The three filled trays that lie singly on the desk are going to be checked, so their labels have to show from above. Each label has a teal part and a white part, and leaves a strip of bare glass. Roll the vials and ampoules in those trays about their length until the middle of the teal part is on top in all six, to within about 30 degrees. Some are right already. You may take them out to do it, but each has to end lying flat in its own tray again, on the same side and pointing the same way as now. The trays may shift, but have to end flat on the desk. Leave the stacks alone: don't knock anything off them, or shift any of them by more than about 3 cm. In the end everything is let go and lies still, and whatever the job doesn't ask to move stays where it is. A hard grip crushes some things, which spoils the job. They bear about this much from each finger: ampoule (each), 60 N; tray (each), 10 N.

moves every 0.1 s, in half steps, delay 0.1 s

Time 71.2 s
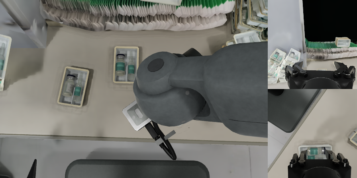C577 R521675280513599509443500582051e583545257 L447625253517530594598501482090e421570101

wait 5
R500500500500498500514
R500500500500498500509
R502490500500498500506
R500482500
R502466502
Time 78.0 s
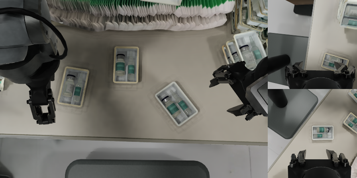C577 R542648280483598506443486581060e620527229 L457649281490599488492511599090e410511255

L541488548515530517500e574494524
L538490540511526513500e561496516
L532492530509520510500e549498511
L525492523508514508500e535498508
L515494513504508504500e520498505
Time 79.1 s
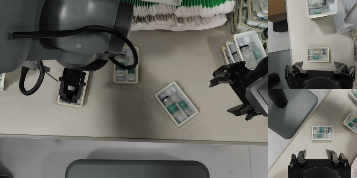C577 R542648280483598506443486581060e620527229 L467646292475597504518500598090e429510261

L500544500500500500471
L498556496500500500479
L498550498500500500494e525524511
L498542498e529516508
L496532502
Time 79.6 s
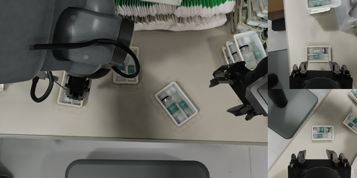C577 R542648280483598506443486581060e620527229 L468657292475597505518500598060e431516263

L496526500
L502522500
L502518500
L500516500
L500516500e514506503
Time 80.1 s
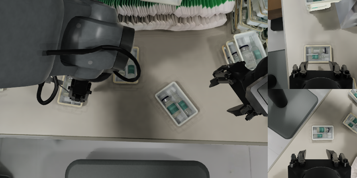C577 R542648280483598506443486581060e620527229 L467662292475597505518500598060e434519264

L500518500e516506503
L498514500
L498508498
hold
hold
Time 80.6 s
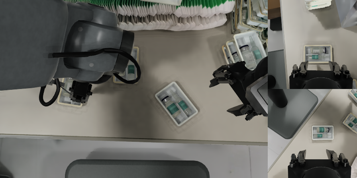C577 R542648280483598506443486581060e620527229 L467665292475597505518500598060e435521264

hold
L478512503
L456520509500498502500
L458516508
L470512508
L472512508
L474508506
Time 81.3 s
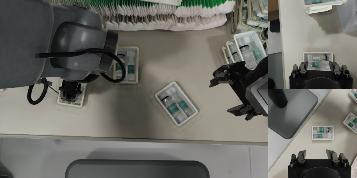C577 R542648280483598506443486581060e620527229 L459668294474596505517500598060e433523264

L490514503
L498520502
L498522500
L500516502
L500514502
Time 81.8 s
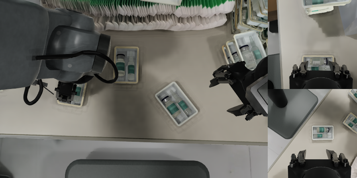C577 R542648280483598506443486581060e620527229 L458672294474596504517500599060e432526264

L498516502
L498516500
L498514500
L500506502
hold
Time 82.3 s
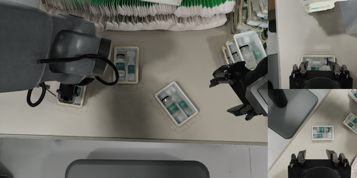C577 R542648280483598506443486581060e620527229 L458675294474596504517500599060e433528265

hold
hold
hold
L500500500500498500483
L500500500500498500483
L500486500500500500488
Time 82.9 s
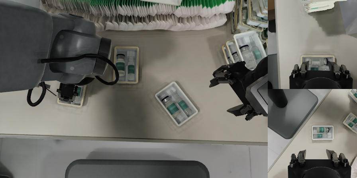C577 R542648280483598506443486581060e620527229 L458676294474596505517500599054e433528265

L500472500500500500492
L500460500500500500492
L500454500500498500492
L506464496500496492490
L512474491497494482490
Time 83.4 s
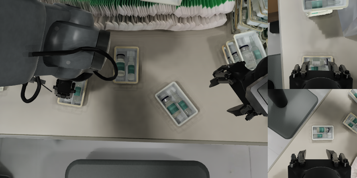C577 R542648280483598506443486581060e620527229 L458668295475597504517500599052e430522264

L517488485496490472490
L523494485496486466490
L523498481496486464490
L523500483496488464490
L523502479496488464490
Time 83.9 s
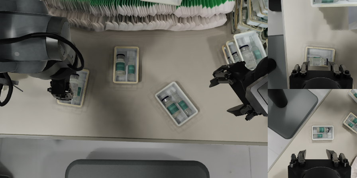C577 R542648280483598506443486581060e620527229 L463665291501600500507499600052e414521259

L523500481498486464490
L523500481500486464490
L525500481500486464490
L523502479500486464490
L523502481502486464490
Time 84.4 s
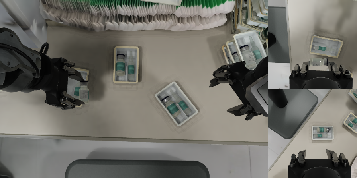C577 R542648280483598506443486581060e620527229 L470665287537593503495499600052e395528250

L523502481502488464490
L523502481502488464490
L517502485502488468490
L513504487502488472490
L512508491503490480490
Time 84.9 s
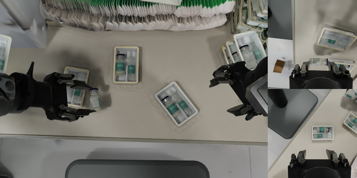C577 R542648280483598506443486581060e620527229 L476666283563577510485500599052e386538243

L508516492503494486490e500522498
L504522498501496490490e513518509
L498532498
L496530502500500498490
L498522502
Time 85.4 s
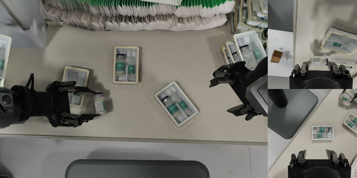C577 R542648280483598506443486581060e620527229 L477671281569572512482500598052e386543243

L498516502
L502512502e519498517
L500512502e523496521
L496514502
L496512502
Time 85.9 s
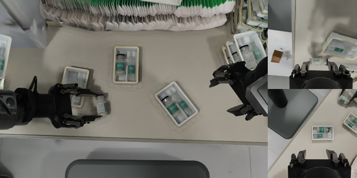C577 R542648280483598506443486581060e620527229 L477674281569571512482500598052e390545246

L500510502
L500506500
Le508498508
Le508496506
hold
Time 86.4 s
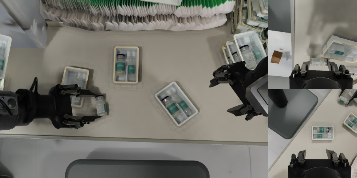C577 R542648280483598506443486581060e620527229 L477676281569572512482500598052e391545247

hold
hold
hold
L498500502502498500514
L498500502502500500509
L500492496500500500506
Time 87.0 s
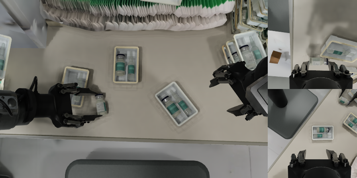C577 R542648280483598506443486581060e620527229 L477676282569571513482500598060e391544247

L498484500
L500478500498500506500
L500478500497500514500e513456513
L504480500497500520500e523450521
L506488496495502524500
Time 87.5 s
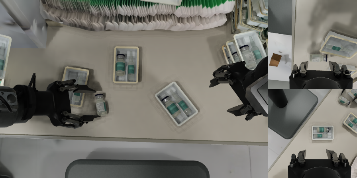C577 R542648280483598506443486581060e620527229 L476672282563577512481500598060e392539248

L506494496494502528500
L506496498496502530500
L508496500496502530500
L506498498494502530500
L508496502496502530500
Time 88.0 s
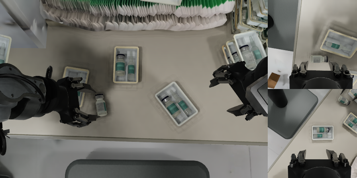C577 R542648280483598506443486581060e620527229 L476672281537593506481501598060e404528255

L508496502496500532500
L508496502496502528500
L510496503497502524500
L502502506499500518500
L506504504499502512500
